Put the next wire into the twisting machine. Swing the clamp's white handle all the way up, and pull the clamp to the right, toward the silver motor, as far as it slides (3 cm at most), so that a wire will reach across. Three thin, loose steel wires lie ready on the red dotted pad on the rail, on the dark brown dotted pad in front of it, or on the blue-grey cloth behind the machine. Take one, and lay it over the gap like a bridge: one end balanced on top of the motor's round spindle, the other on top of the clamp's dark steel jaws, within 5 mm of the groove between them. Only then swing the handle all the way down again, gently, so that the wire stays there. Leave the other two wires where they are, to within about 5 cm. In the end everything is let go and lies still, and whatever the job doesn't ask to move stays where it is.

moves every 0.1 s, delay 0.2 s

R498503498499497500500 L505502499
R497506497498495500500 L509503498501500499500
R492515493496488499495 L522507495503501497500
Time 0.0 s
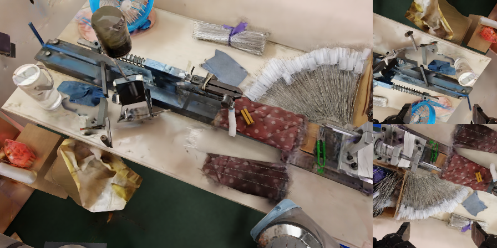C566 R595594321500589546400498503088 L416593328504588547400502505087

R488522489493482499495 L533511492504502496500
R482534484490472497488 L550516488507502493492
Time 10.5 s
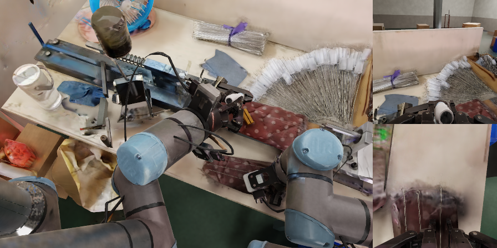C566 R558691287500600500471500404017 L530639331562546564572498431023

L500500500500501500506
R500499500 L499500500500501500506
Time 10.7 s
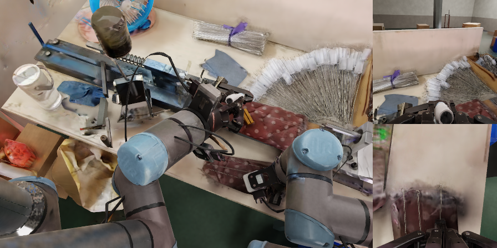C566 R558691287500600500471500404001 L530639331562546564572498431023

R500497500 L498500501500500500506
R500491500 L498500501
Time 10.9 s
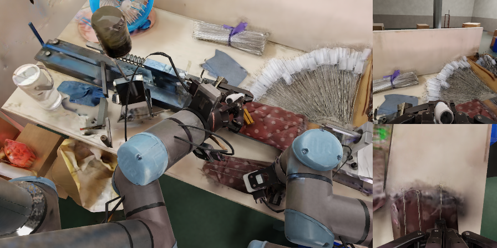C566 R558691287500600499471500404001 L530639331562546564572498431026

R500486500 L498500501
R500477501 L498500501
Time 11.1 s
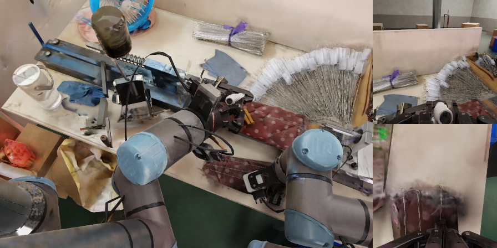C566 R558691287500600499471499404001 L530639331562546563572498431029

R500471501
R500472501
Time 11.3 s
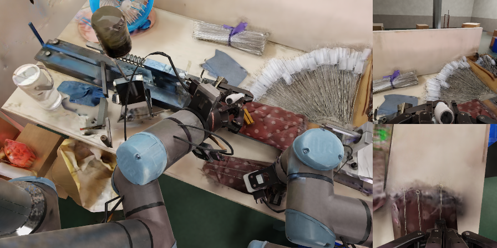C566 R558690287500600499471499404001 L530639331562546564572498431029

R500474501
R500482501
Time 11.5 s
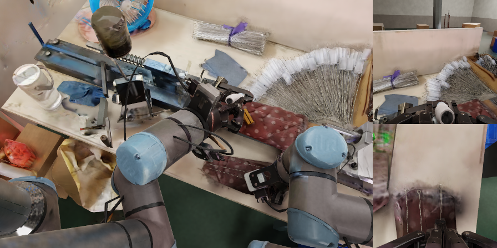C566 R558687287500600499471499404001 L530639331562546564572498431029

R500488501
R500493501
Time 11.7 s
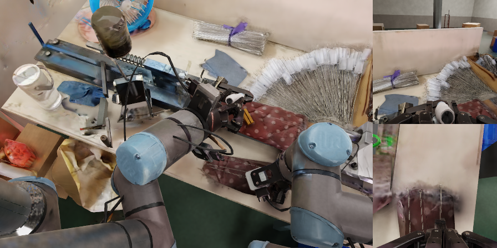C566 R558684287500600499471499404001 L530639331562546564572498431029

R500496501
R500497501
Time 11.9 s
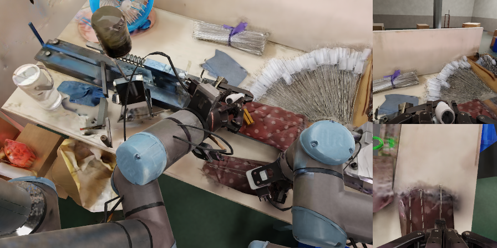C566 R558682287500600499471499404001 L530639331562546564572498431029

hold
hold
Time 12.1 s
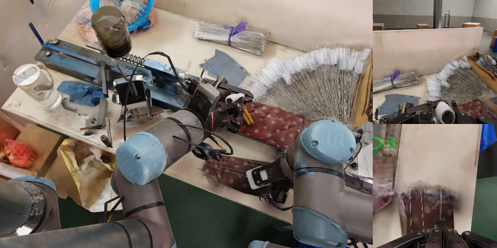C566 R558682287500600499471499404001 L530639331562546564572498431029

hold
hold
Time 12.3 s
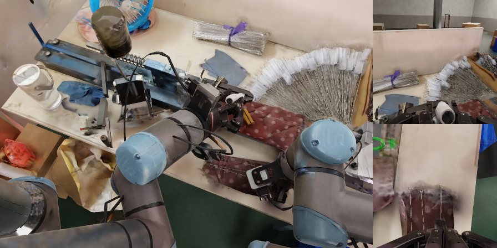C566 R558681287500600499471499404001 L530639331562546564572498431029

hold
hold
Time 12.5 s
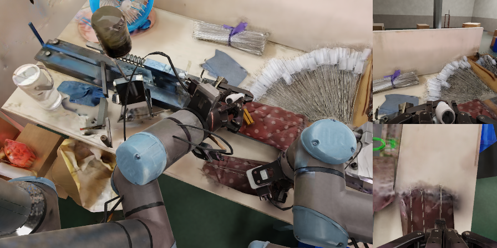C566 R558681287500600500471500404001 L530639331562546564572498431029

hold
R502497500
R503493500
R507483501
R511473502
R516459504
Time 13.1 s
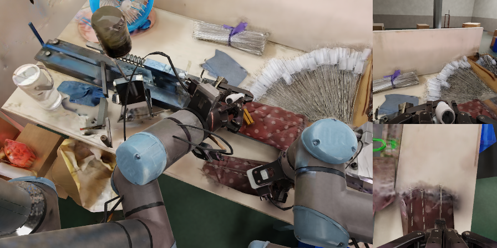C566 R558680287500600500471500404001 L530639331562546564572498431029

R520447505
R523440507500501501500
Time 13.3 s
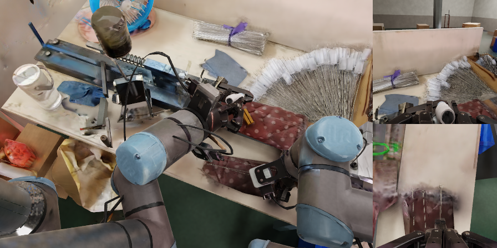C566 R559678287500600500471500404001 L530639331562546564572498431029

R526436509
R528440517501502501500
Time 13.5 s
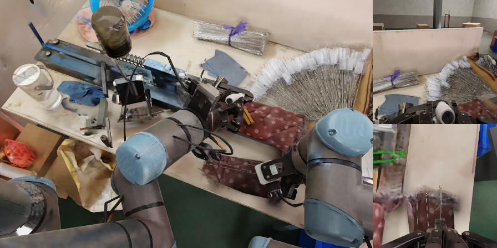C566 R561672288500600500471500404001 L530639331562546564572498431029

R529446524
R531458536501503501500
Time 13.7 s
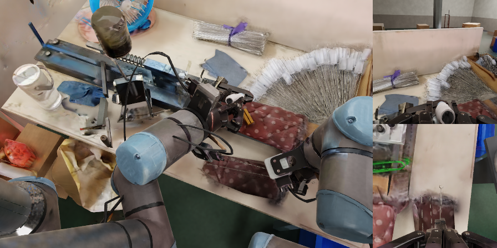C566 R564666289500600500471499404001 L530639331562546564572498431029

R533468546501503502500
R535479556500504502500
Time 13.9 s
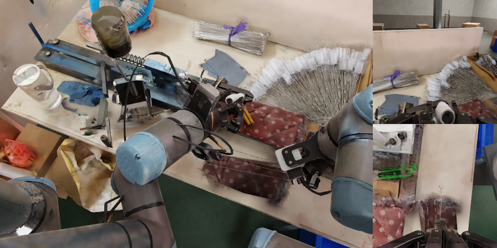C566 R568657292499600500470500405001 L530639331562546564572498431029

R536486563500504502500
R534492565500504502500
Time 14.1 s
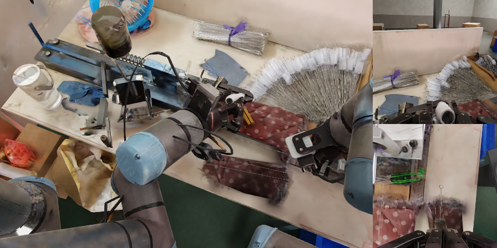C566 R572653297499600500468500405001 L530639331562546564572498431029

R531495565501504502500
R521500558501504502500
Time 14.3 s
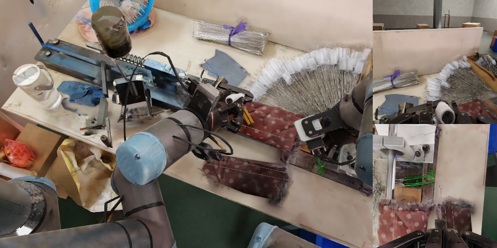C566 R575651302498600500467500406001 L530639331562546564572498431029

R512503552501503502500
R502508540
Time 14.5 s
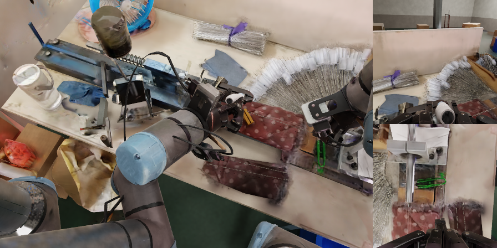C566 R580650312497600501465500406001 L530639331562546564572498431029

R493511531
R490513521
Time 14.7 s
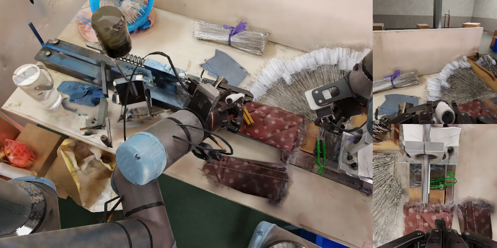C566 R582650318496600501464500407001 L530639331562546564572498431029

R489513514
R492511508
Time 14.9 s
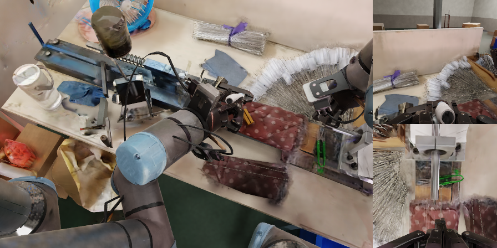C566 R581651322496600501463500407001 L530639331562546564572498431029

R495509504
R497507502
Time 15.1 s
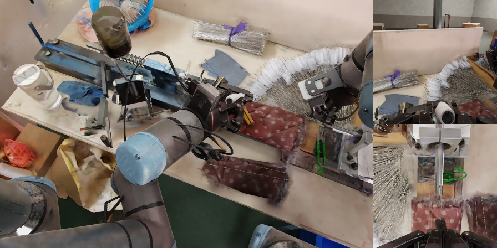C566 R580653324496600502463500407001 L530639331562546564572498431029

R498505500
R499503500
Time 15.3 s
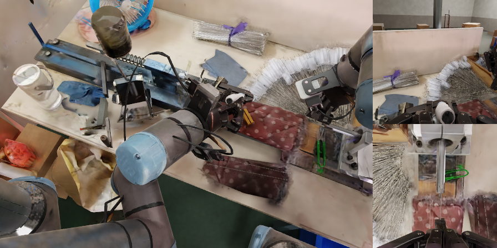C566 R579654325496600502463500407001 L530639331562546564572498431029

R499502500
hold
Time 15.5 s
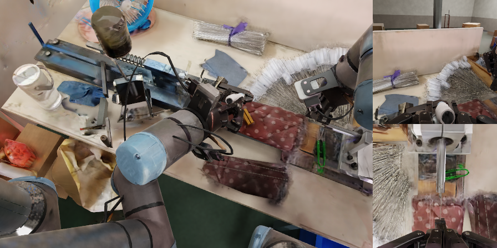C566 R579654325496600502463500407001 L530639331562546564572498431029

hold
hold
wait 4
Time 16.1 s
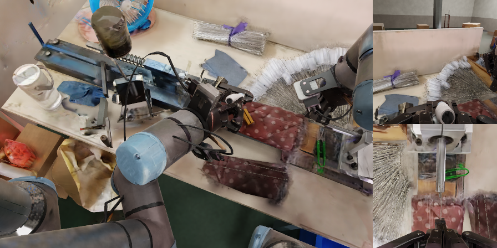C566 R579655325496600501463500407001 L530639331562546564572498431029

R500501500
hold
R500503500500500499500
R500504500
R500504500
R500504500
R500503500
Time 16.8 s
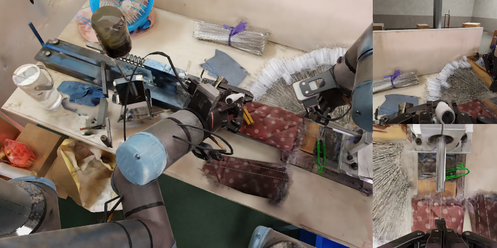C566 R579655325496600502463500407001 L530639331562546564572498431029

hold
hold
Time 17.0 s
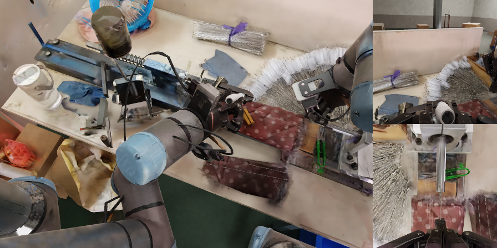C566 R579656325496600502463500407001 L530639331562546564572498431029

hold
hold
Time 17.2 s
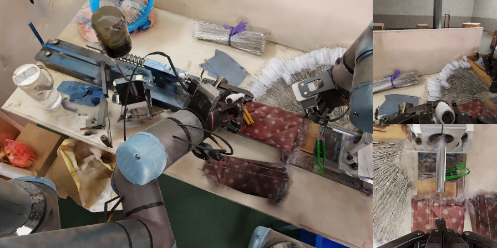C566 R579656325496600502463500407001 L530639331562546564572498431029

hold
R500499500500500500514
R500499500500500500514
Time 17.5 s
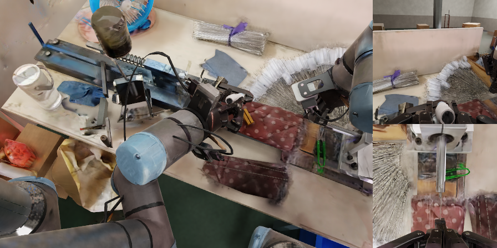C566 R579656325496600501463500407001 L530639331562546564572498431029

R500499500500500500514
R500499500500500500514
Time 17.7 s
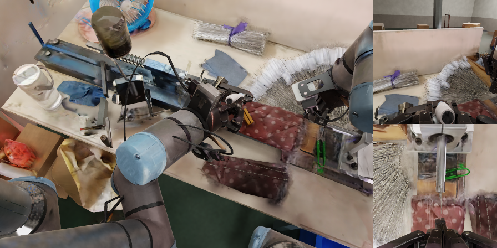C566 R579656325496600501463500407001 L530639331562546564572498431029

R500497500500500500507
R500495500
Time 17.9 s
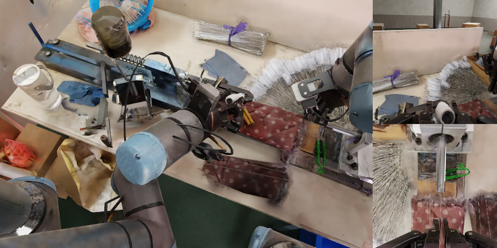C566 R579656325496600501463500407012 L530639331562546564572498431029

R501489500
R502484500
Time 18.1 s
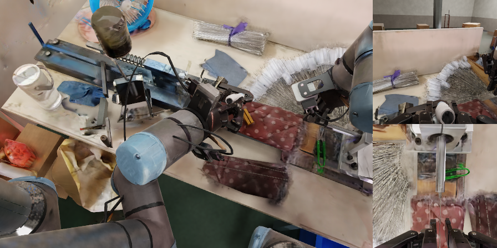C566 R579656325496600501463500407015 L530639331562546564572498431029

R506475499500500499500
R511466498
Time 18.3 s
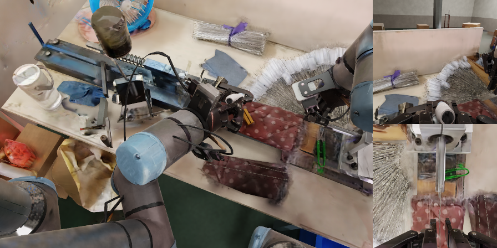C566 R579655325496600501463500407015 L530639331562546564572498431029

R518456496499500498506
R524449494499500498506
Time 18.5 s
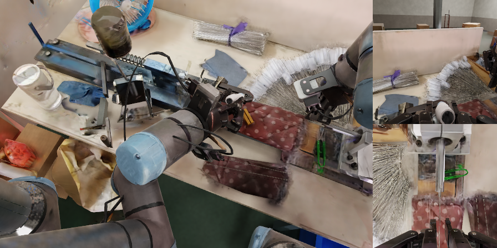C566 R579653325497600501463500407015 L530639331562546564572498431029

R527447493499501498510
R528447492499501497510
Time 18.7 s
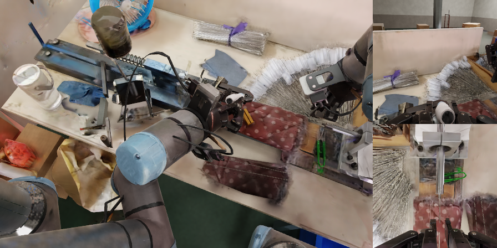C566 R581648325497600501463500407015 L530639331562546564572498431029

R524456493499501498508
R520465495500500498505
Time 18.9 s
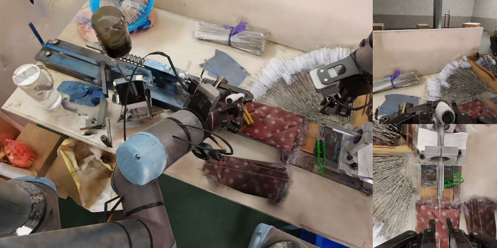C566 R584642324498600500463500407019 L530639331562546564572498431029

R513477496
R508486498
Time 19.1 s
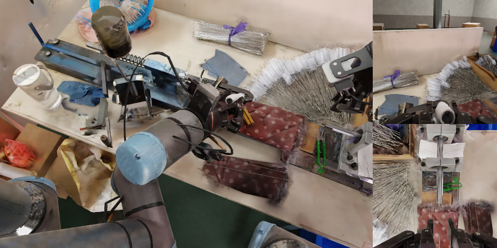C566 R587636323499600500463499407024 L530639331562546564572498431029

R505492499
R503496500
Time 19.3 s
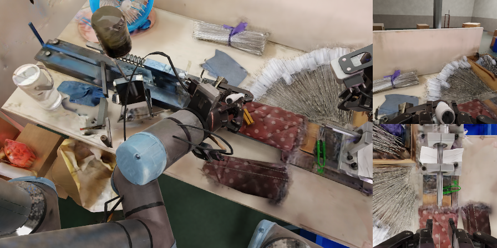C566 R589633322500600500463500407025 L530639331562546564572498431029

R502498500
hold
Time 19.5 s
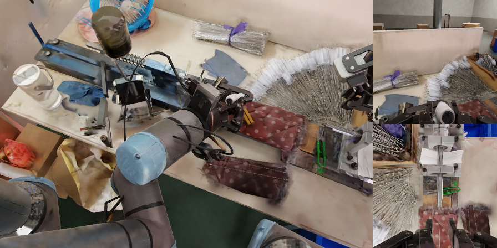C566 R589632322500600500463500407026 L530639331562546564572498431029

hold
hold
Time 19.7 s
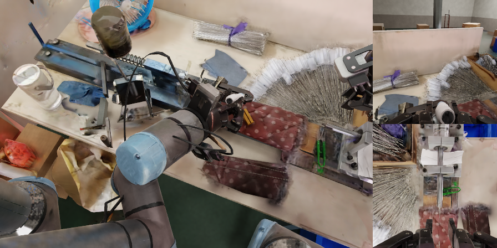C566 R590631322500600500463500407026 L530639331562546564572498431029

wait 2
L503499499503500503500
L505499498506500506500
L512498496514501514500
L518497494521501522500
L525499491529503530500
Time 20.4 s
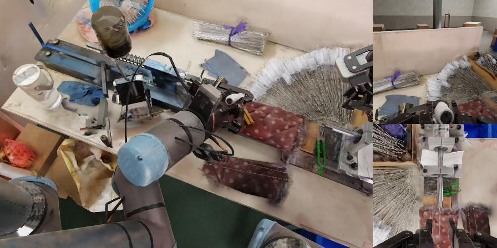C566 R590631322500600500463500407026 L530639331561546565572501431029

L531500488535505537500
L534505487539508542500
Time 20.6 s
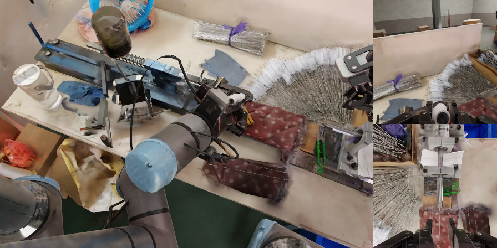C566 R590631322500600500463500407026 L532638331558545568571512431029

L536509486541510545500
L535516486541514547500
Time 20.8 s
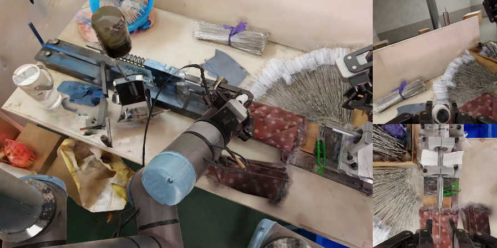C566 R590631322500600500463500407026 L536638329553543573567532433029

L533520486540516548500
L530526487537519549500
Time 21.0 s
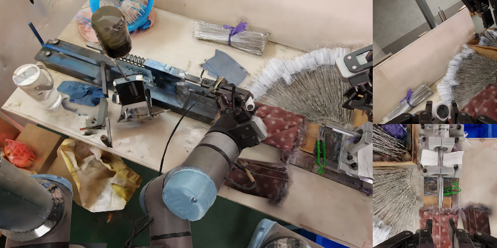C566 R590631322500600500463500407026 L539639328549540577559549436029

L526531489535521551500
L521536491532523552500
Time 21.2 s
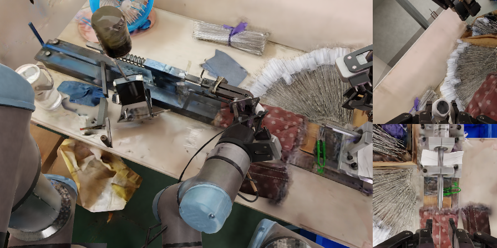C566 R590631322500600500463500407026 L544642326546535582539574446029

L517539493529524553500
L510541496527525553500
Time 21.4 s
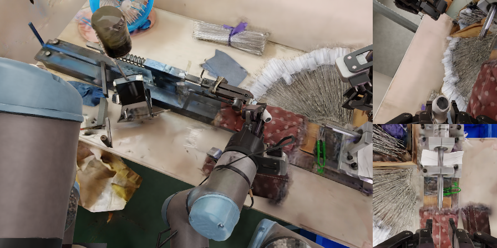C566 R590631322500600500463500407026 L547645325546532583518588456029

L506543497525526552500
L499543500524527550500
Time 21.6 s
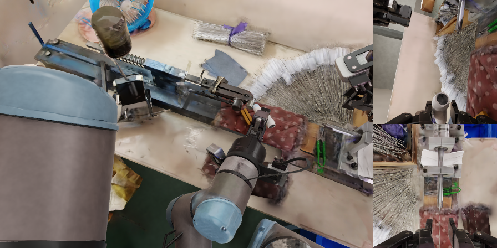C566 R590631322500600500463500407026 L549649324547532583500593464029

L493542503523528548500
L487540505522527546500
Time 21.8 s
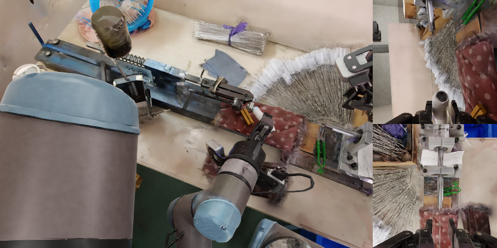C566 R590631322500600500463500407026 L550654323548533581475594476029

L483537506521526544500
L481531507519522539500
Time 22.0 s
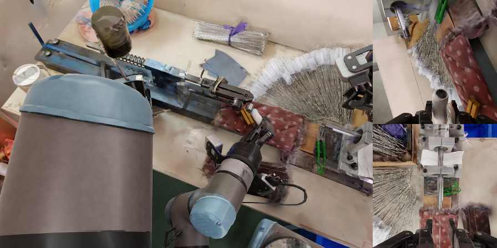C566 R590631322500600500463500407026 L550659323550535579454588489029

L480527507517518536500
L481521507515514530500
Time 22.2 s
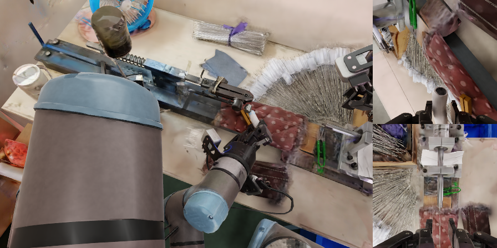C566 R590631322500600500463500407026 L548664324552539576434575507029

L482516507513511527500
L485512506511508522500
